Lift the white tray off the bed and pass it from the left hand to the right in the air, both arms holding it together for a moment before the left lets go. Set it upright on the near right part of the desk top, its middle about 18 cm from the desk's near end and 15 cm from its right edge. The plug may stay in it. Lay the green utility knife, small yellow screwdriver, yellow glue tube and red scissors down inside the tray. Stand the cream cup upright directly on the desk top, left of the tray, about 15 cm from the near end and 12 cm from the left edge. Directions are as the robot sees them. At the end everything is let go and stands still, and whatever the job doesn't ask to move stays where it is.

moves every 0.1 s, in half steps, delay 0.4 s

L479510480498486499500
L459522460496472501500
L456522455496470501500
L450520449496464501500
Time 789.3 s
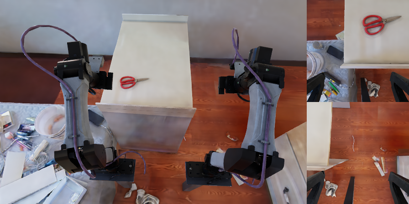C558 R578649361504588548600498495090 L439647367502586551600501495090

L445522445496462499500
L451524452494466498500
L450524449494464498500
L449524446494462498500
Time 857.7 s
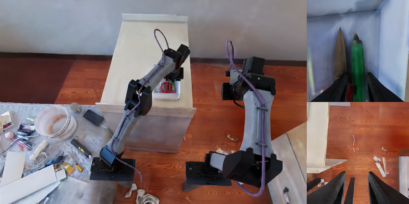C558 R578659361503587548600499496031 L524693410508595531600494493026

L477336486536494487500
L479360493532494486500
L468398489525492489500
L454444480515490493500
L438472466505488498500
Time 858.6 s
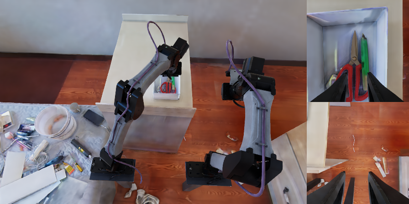C558 R578659361503587548600499496031 L516677402506591541600495496026

L429466465506488494500
L426464464506488494500
L426464464507488492500
L423468459506488494500
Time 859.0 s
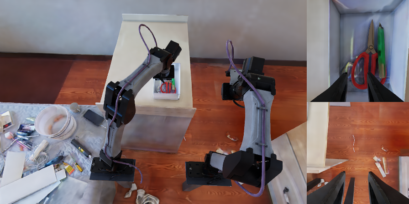C558 R578659361503587548600499496031 L506675397504591541600496501026

L445468471506490494500
L446472471504492493500
L442478465502492494500
L425484453499490496500
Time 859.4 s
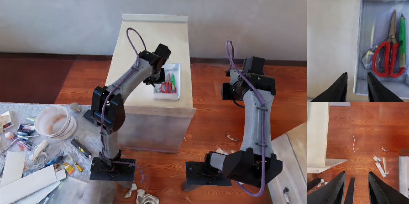C558 R578659361503587548600499496031 L493674390500592539600497507026

L443478462502492494500
L445476458502494494500
L443482455500496494500
L430488446498494495500
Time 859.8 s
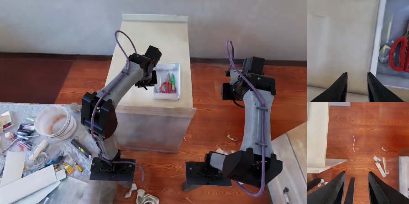C558 R578659361503587548600499496031 L483673385497592538599498514026

L445486456499496496500
L448486455499498496500
L444490453498498495500
L430492446496496494500
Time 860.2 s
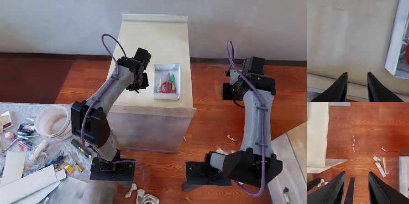C558 R578659361503587548600499496031 L473672379495593537598497520026

L448488455
L451488452498500495500
L450494449497500497500
L435496444495496496500
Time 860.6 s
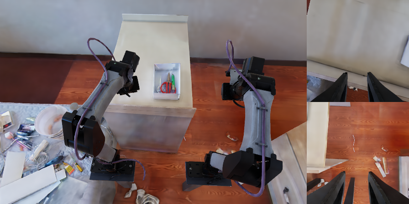C558 R578659361503587548600499496031 L462672373493593535597498525026

L450494453
L452492454498500495500
L449496451498500495500
L437498445495496496500
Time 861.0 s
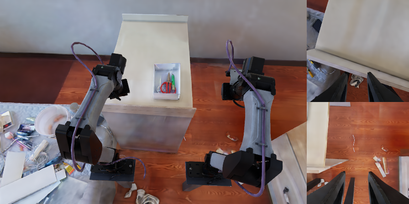C558 R578659361503587548600499496031 L452671367491594532595499530026

L460496455
L464498456499504496500
L459502454498502495500
L451502452
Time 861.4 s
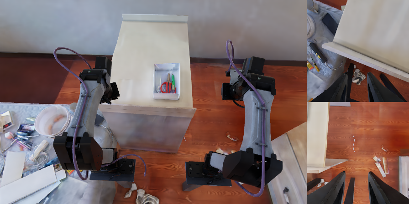C558 R578659361503587548600499496031 L440671361489595529593500536026

L449506451499500496500
L452514450499502496500
L459514454499502496500
L460520457501502496500
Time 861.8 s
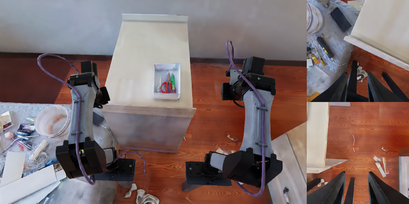C558 R578659361503587548600499496031 L431671354487596525591501541026

L462526457503504497500
L463530460505502498500
L463536466507502498500
L463540473511502499500
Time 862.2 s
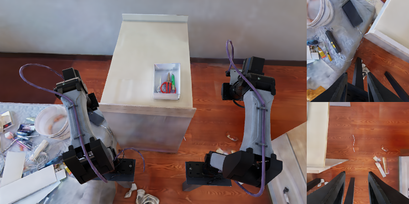C558 R578659361503587548600499496031 L421675346487597521589502546026

L461548472511502499500
L472530488512504502500
L475534493513506505500
L475542493515504505500
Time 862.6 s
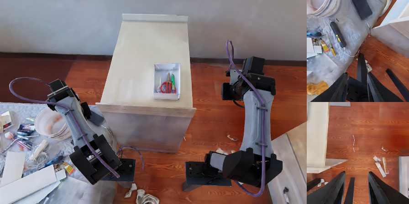C558 R578659361503587548600499496031 L414682337489598516586502551026

L470560481513498505500
L476542490513500505500
L472540495514502507500
L468546495514502507500
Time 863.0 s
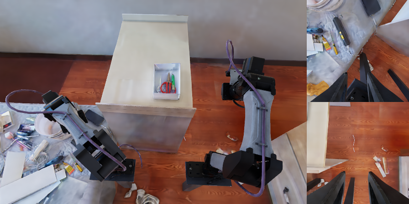C558 R578659361503587548600499496031 L409691332489598515585501553026

L467564486513498505500
L475550493511500504500
L472548497513502506500
L465550497514500509500
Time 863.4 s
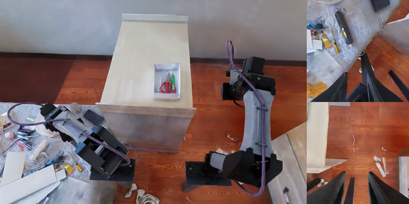C558 R578659361503587548600499496031 L405700326488598515582501557026

L466562488513498506500
L465568486513498506500
L460566488513498511500
L458554492513500511500
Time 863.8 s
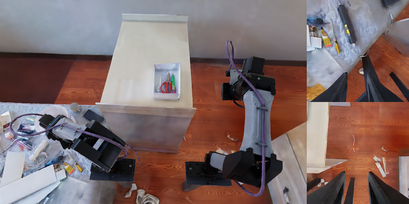C558 R578659361503587548600499496031 L402710322489598514580501560026

L456554491514500513500
L453556490514500513500
L460550493513500513500
L458552492513500513500
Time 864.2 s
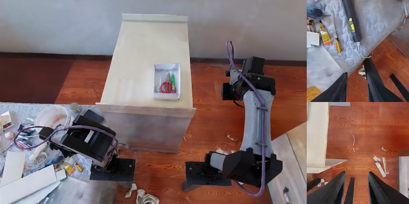C558 R578659361503587548600499496031 L400723316491599513577499564026

L452554492512500515500
L458548492511498512500
L459552490511498512500
L456554487512498515500
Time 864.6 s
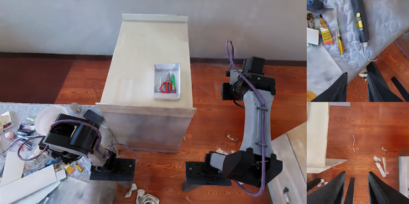C558 R578659361503587548600499496031 L396733312490599513575499566026

L460546488511498512500
L458548492511500512500
L452542498509500516500
L452542498509500516500
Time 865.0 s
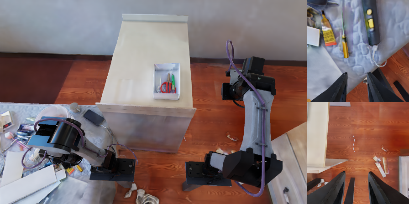C558 R578659361503587548600499496031 L392744307490599513572499569026

L461524502510500514500
L465518505510502514500
L468516508510502514500
L476520509509502510500
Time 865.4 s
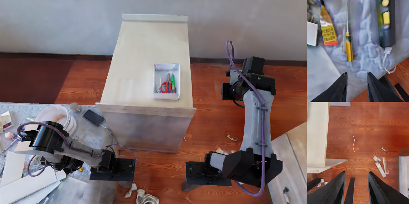C558 R578659361503587548600499496031 L390754304490599512570498571026

L482518511510502508500
L480512510510502508500
L480510510509502510500
L482510509510502508500
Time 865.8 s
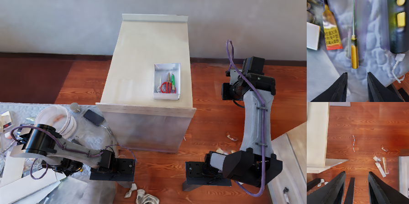C558 R578659361503587548600499496031 L388759303487598512570500572026

L484510509510502508500
L486508510511502506500
L486502510511502506500
L487498513511502506500
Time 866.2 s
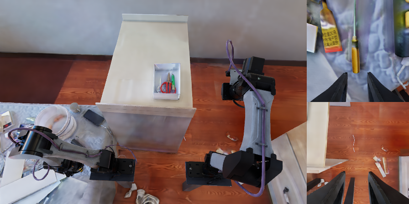C558 R578659361503587548600499496031 L387762303486598512570501572026

L488494511509502505500
L492494512509502505500
L494496513509502505500
L494496513509502503500
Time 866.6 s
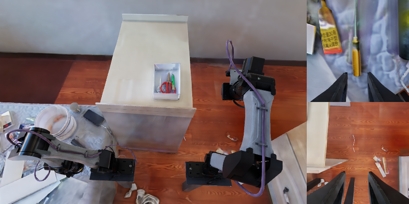C558 R578659361503587548600499496031 L387764302486598513570501572026

L496496511508502503500
L500496506506502502500
L499498504
hold
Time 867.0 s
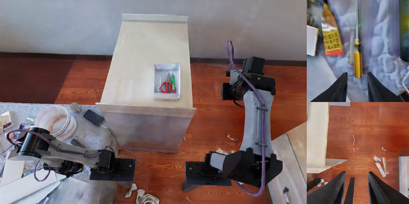C558 R578659361503587548600499496031 L386763303484598514570501572026

hold
hold
hold
hold
